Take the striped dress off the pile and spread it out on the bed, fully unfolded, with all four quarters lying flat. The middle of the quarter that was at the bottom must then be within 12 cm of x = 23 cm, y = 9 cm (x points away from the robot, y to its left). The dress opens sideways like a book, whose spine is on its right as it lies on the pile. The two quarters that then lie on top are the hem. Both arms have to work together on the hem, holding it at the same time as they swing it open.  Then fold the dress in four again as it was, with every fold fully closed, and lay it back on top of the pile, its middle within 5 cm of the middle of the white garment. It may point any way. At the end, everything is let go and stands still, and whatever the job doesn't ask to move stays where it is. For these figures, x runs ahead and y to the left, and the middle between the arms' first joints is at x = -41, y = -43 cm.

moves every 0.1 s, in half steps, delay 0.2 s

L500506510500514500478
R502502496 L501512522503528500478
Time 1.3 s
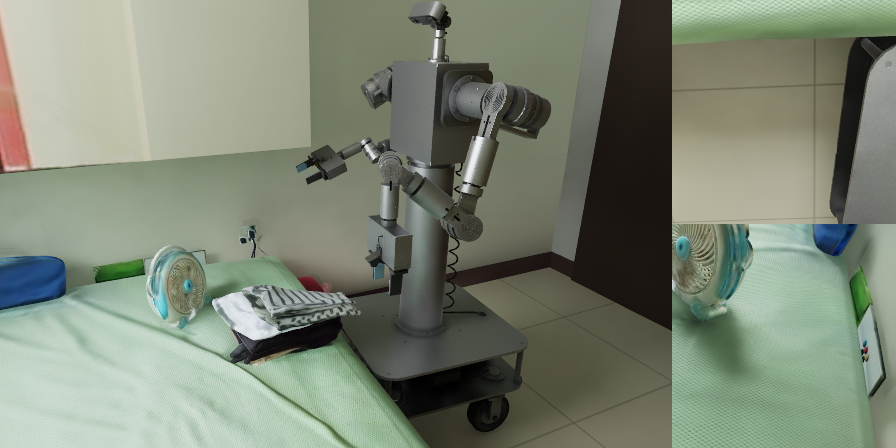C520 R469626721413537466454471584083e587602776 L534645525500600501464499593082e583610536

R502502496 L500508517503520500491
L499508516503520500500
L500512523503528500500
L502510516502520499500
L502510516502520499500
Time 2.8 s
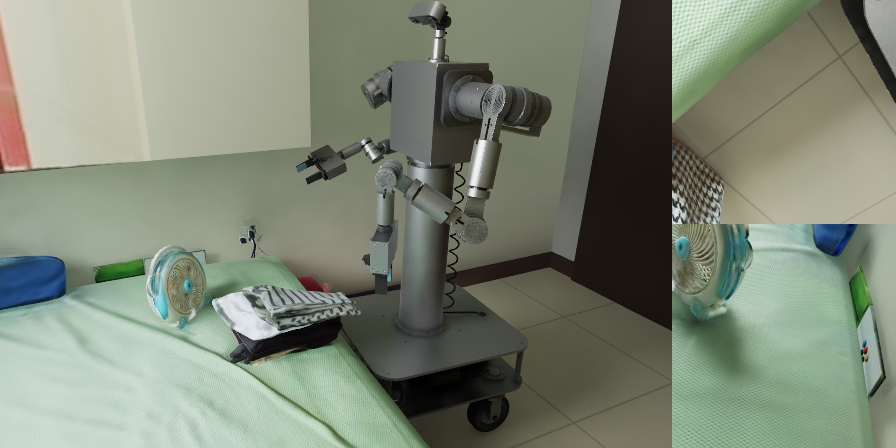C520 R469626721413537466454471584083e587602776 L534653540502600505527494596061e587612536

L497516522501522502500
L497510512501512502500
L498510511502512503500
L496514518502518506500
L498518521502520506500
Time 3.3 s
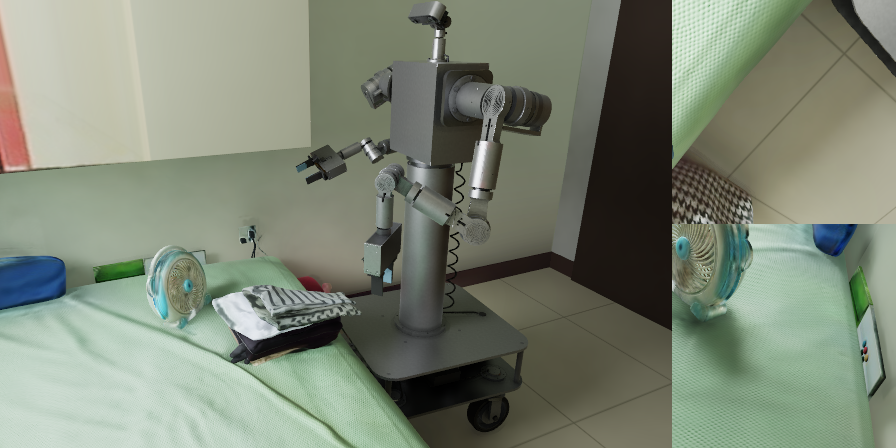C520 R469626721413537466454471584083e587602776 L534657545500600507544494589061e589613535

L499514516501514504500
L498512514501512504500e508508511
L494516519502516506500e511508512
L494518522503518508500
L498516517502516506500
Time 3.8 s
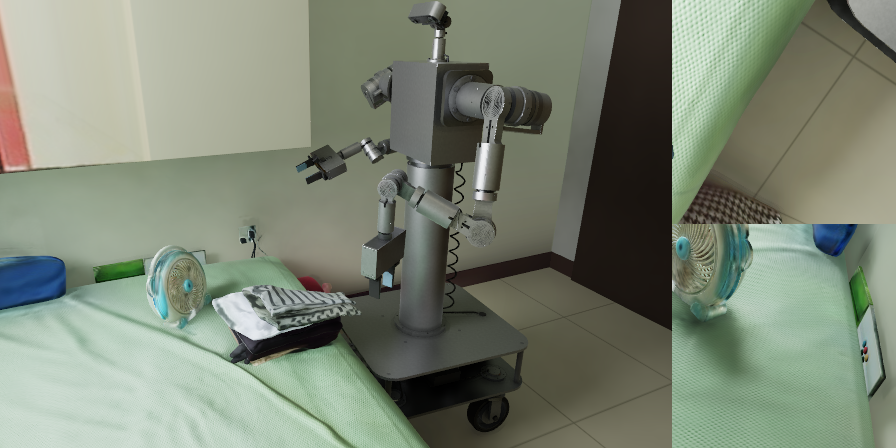C520 R469626721413537466454471584083e587602776 L533661549497600508558495582061e593614536

L498516517502514506500
L496516521502516509500
L497516520502516509500
L498516517503514508500
L498516517502514509500
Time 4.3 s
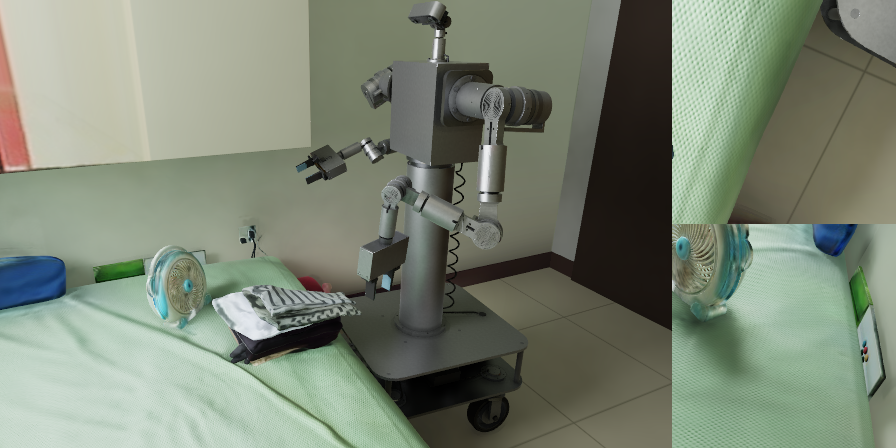C520 R469626721413537466454471584083e587602776 L532666555491599511570498571061e597615536

L497516520503516510500
L497518522503516510500
L498514517502512509500
L498514517502512509500
L497516520501516512500
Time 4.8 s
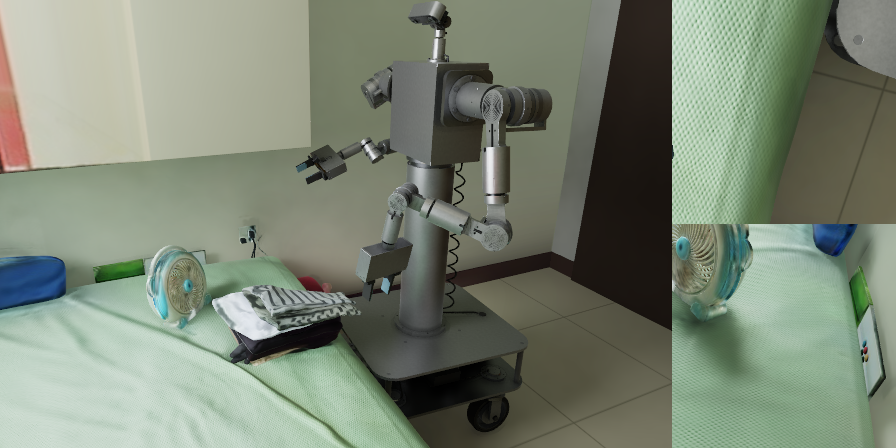C520 R469626721413537466454471584083e587602776 L531670561484597516579503561061e602616536

L498516521502516513500
L501510514502512509500
L502510516502512509500
L498512521502516513500
L501514522501518514500
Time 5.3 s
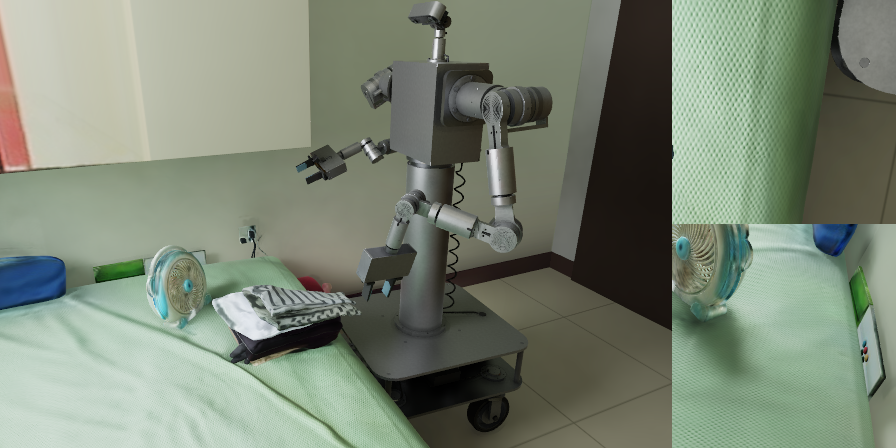C520 R469626721413537466454471584083e587602776 L531674566477595520586511550061e608617536

L501508512502510509500
L504506515502510509500
L501506522501518514500
L504506522501518514500
L506502521499516516500
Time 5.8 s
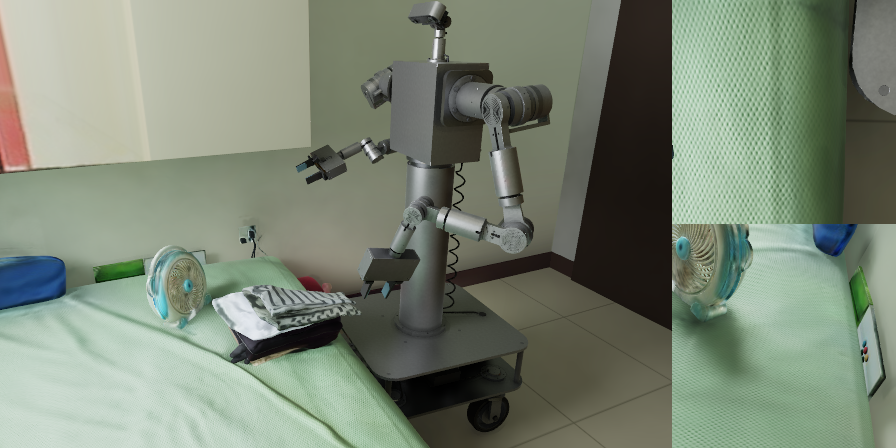C520 R469626721413537466454471584083e587602776 L530676572468591526590521538061e614617535

L510502523499518516500
L508502521500516513500
L509498518501516514500
L510494520500518517500
L512494519498518514500
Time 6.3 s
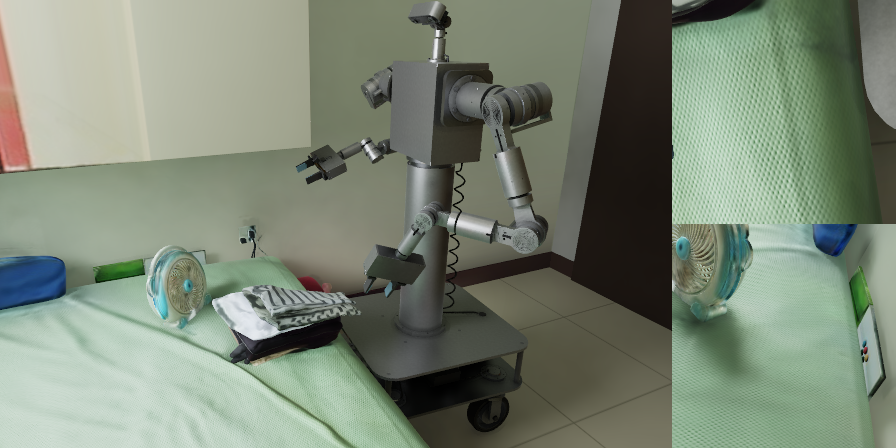C520 R469626721413537466454471584083e587602776 L532676578461586533591534522061e621616534

L510492520498516514500
L512490519499516516500
L514490519501518514500e516486475
L507496510499510508500e506490481
L508494507497508510500
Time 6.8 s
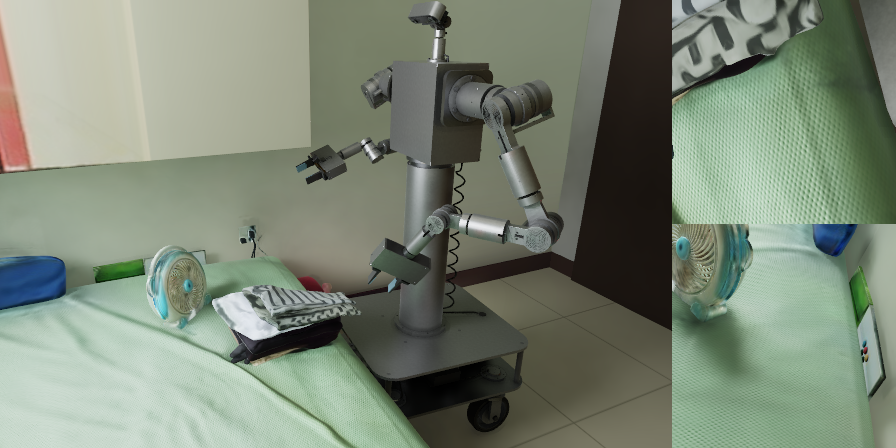C520 R469626721413537466454471584083e587602776 L536674585454579540588547507061e627614531

L509488516500514513500
L512490516498514511500
L508492511498510511500
L510490513498512511500
L514486515497514512500
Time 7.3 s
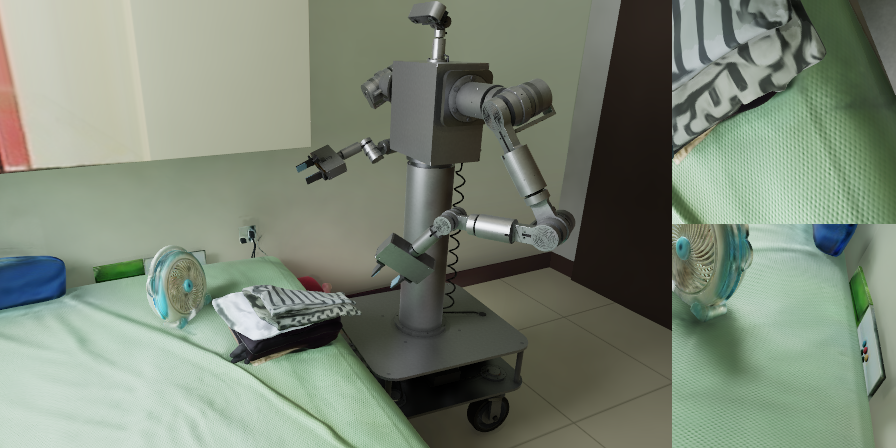C520 R469626721413537466454471584083e587602776 L538671588451575545583556497061e630612527

L514486515498514514500
L510490513500512510500e505490484
L508490511500512510500
L512486513500514513500
L512484513498514514500
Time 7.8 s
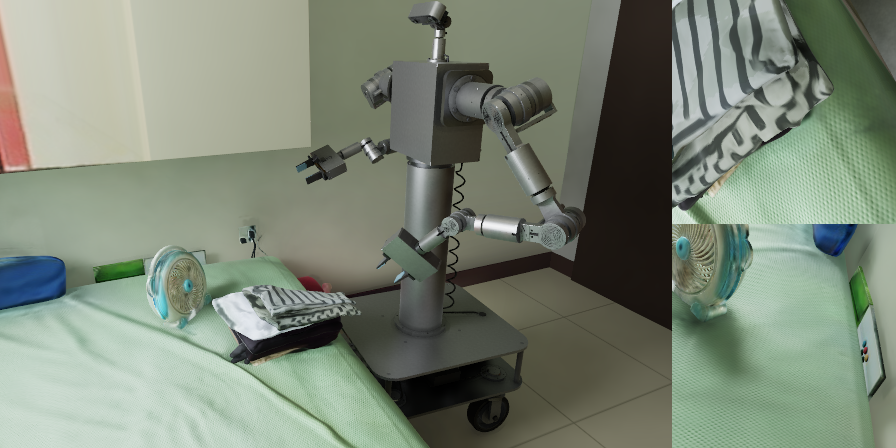C520 R469626721413537466454471584083e587602776 L542668593449570551576564487061e633609524

L510488513498512511500
L504496505499506506500
hold
L498500497
L496500498
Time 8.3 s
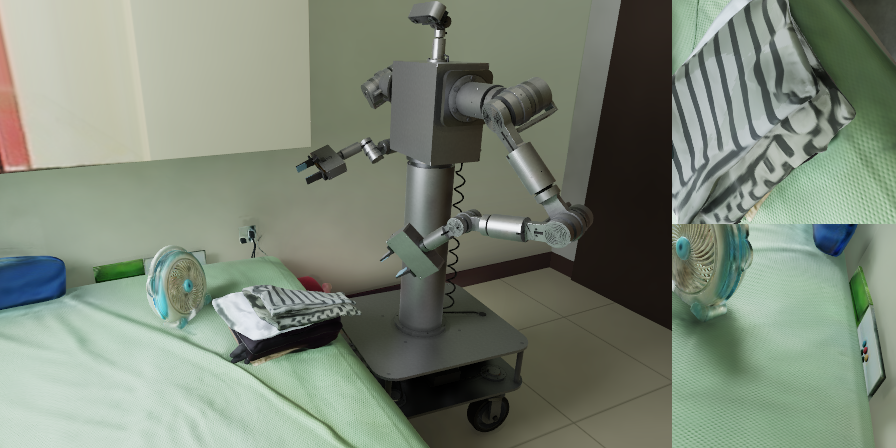C520 R469626721413537466454471584083e587602776 L544665596449565556568571480061e635608522

L496500498
hold
L494510502497498502521
L489520506494498505521
L489522508495498506508
L486524508495498506500
L488524507494498505500
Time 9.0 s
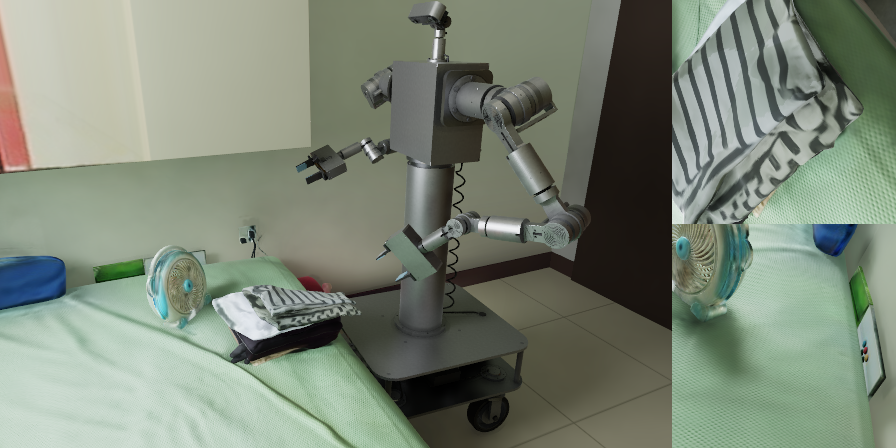C520 R469626721413537466454471584083e587602776 L543667597446565553566572479082e635609525

L488522507495498506500
L490516507496498505500
L492518506495498504500
L488522507495498506500
L486522508495496506500
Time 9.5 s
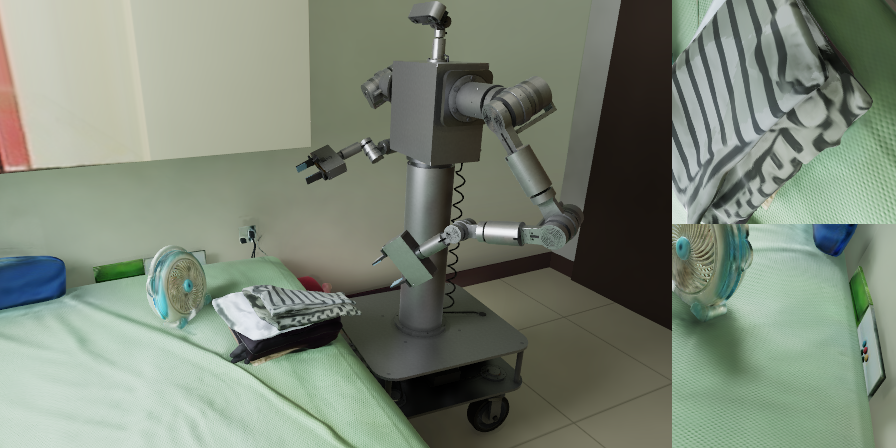C520 R469626721413537466454471584083e587602776 L540673599442565549562574476082e637613533

L488522507494496505500
L489522508494498505500
L488524507493498508500
L491518504496498505500
L492518506495498504500
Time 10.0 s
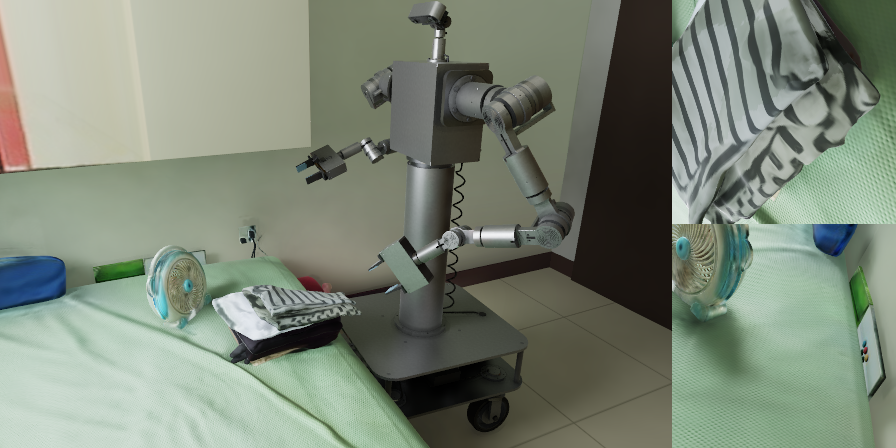C520 R469626721413537466454471584083e587602776 L536679601437564544558577473082e638616543

L488522507494498505500
L486522508495498506500
L488522507495498506500
L489524508494496505500
L488524507494496505500
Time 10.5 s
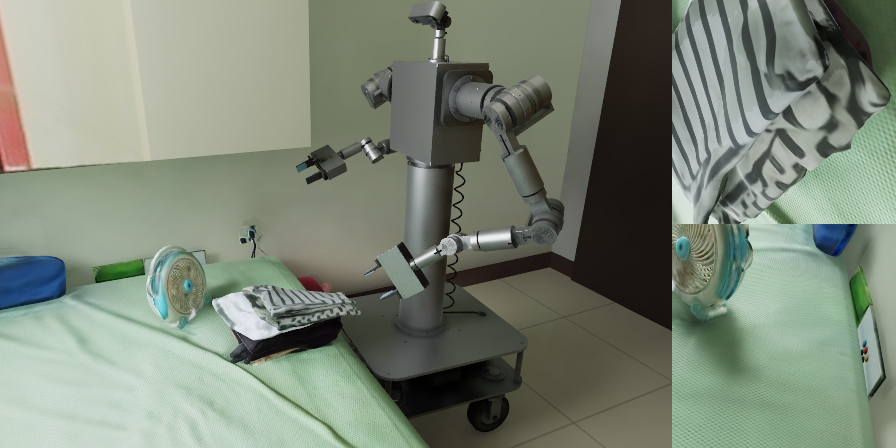C520 R469626721413537466454471584083e587602776 L533685602432562539554578470082e638618553

L492516506496498505500
L491516504496498505500
L488522507494498505500
L486522508494498505500
L488522507495496506500
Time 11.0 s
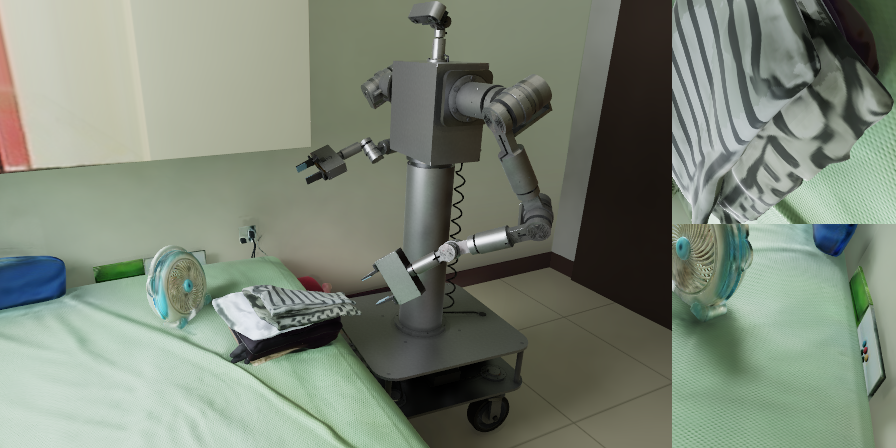C520 R469626721413537466454471584083e587602776 L530690604428561534551579466082e638619564

L488522507495496506500
L490522507495498504500
L491518504495498504500
L494508502
L495508504498498501500
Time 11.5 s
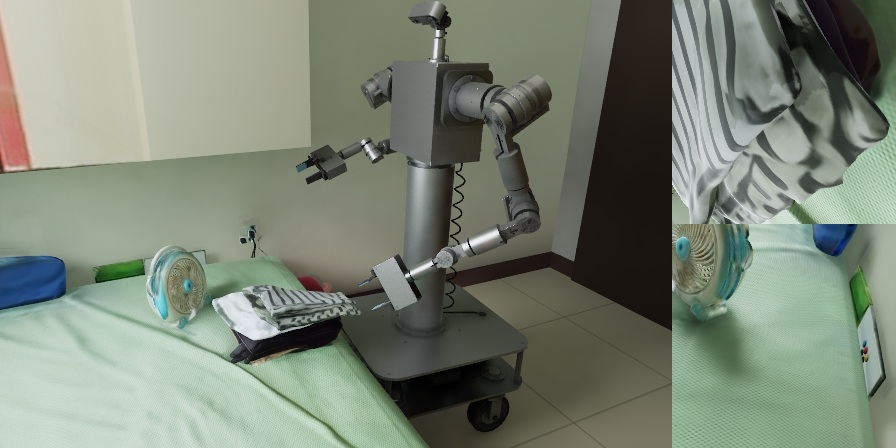C520 R469626721413537466454471584083e587602776 L528696606425559530547580463082e635619577

L492514503497498502500
L491514504498498504500
L492510503498500504500
L494510502497500502500
L495510504
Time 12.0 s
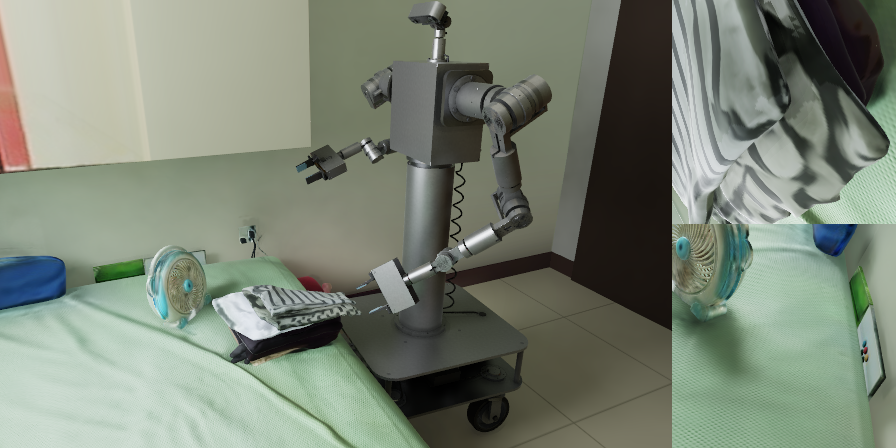C520 R469626721413537466454471584083e587602776 L526699606422557527545580461082e632618584

L495508504498498501500
L494506502
L494506502498498501500
L496506501497498502500
L497506502
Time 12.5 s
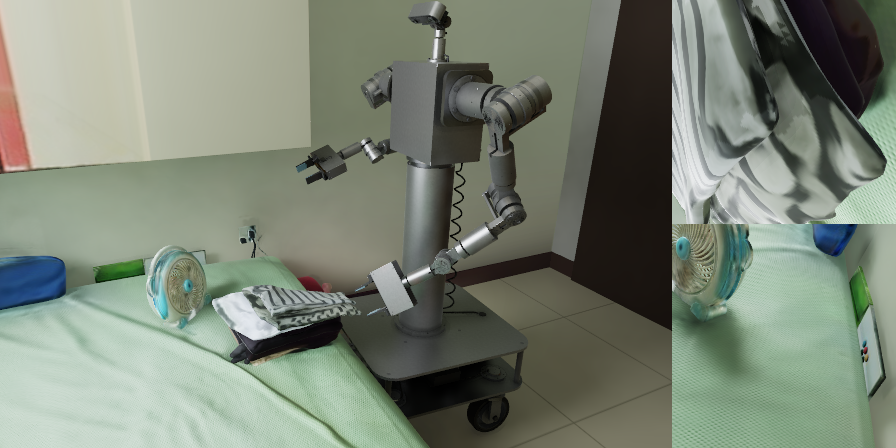C520 R469626721413537466454471584083e587602776 L524702607421556525545580460082e628618588

L497506502498500501500
L497504502
L497504500
L497504500500500503500
L497504502
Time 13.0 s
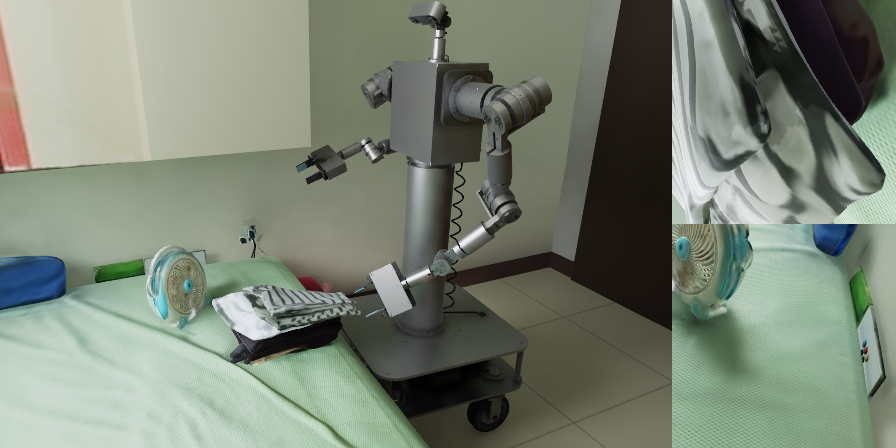C520 R469626721413537466454471584083e587602776 L524703608421556524544580459082e626617591

L497504502
L497504500498498501500
L497504500
L497502502e500504493
L497502502e500504490
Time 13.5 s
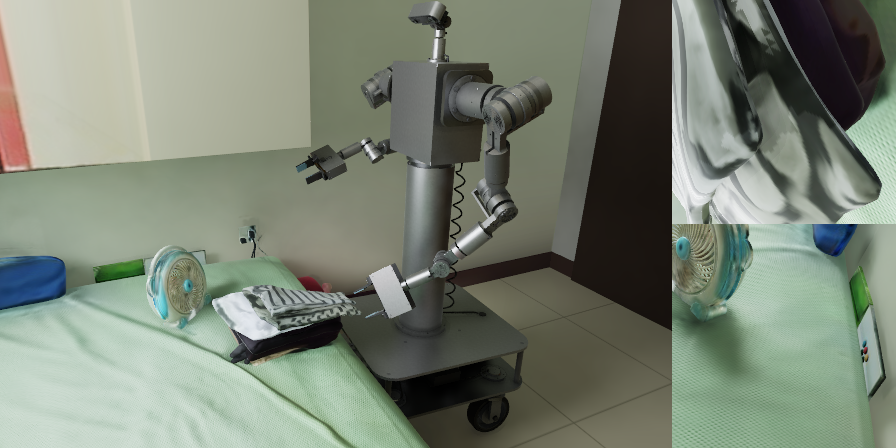C520 R469626721413537466454471584083e587602776 L523704608420555523543580458082e624617592

L498504504498502501500
L498504501
hold
hold
hold
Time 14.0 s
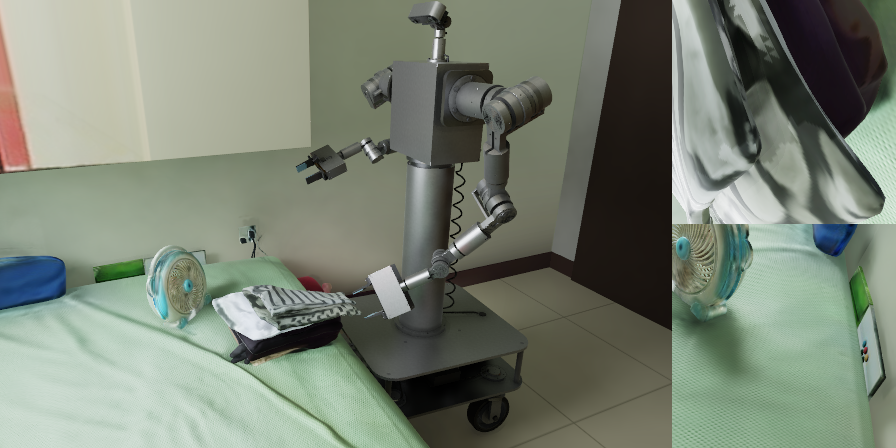C520 R469626721413537466454471584083e587602776 L522705608419554523542580457082e622617591

hold
L492508503502494503500
L485516506505490506500
L480516507505492506500
L482512506504492505500
L488508504502494503500
L486504505
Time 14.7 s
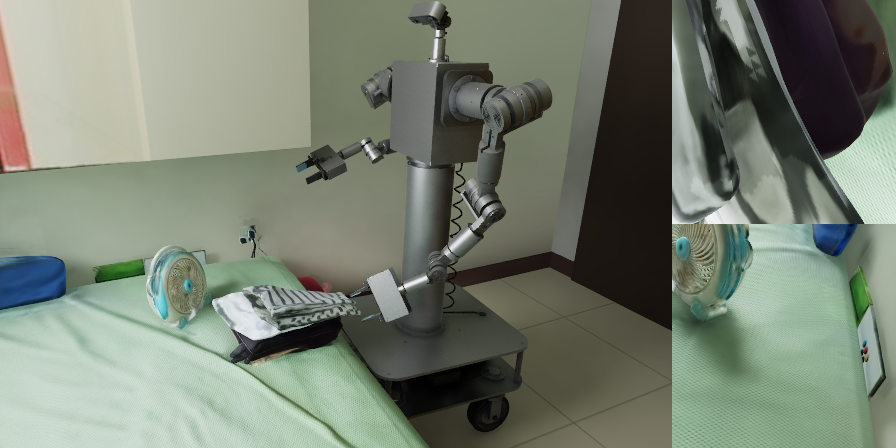C520 R469626721413537466454471584083e587602776 L520708609416551519541583462082e615617592

L484500505
L484498502
L487500502
L487500502
L487498502
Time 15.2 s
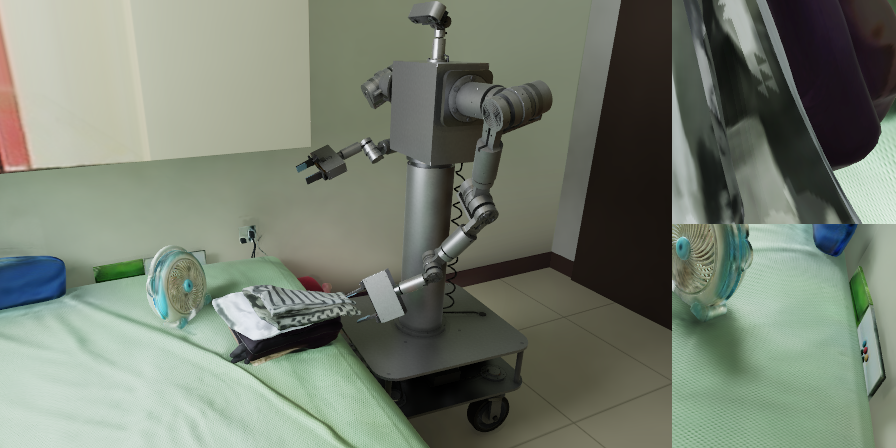C520 R469626721413537466454471584083e587602776 L516709610415550518541584464082e609618590

L491498502
L492500503
L492500503
L491500502
L493500500
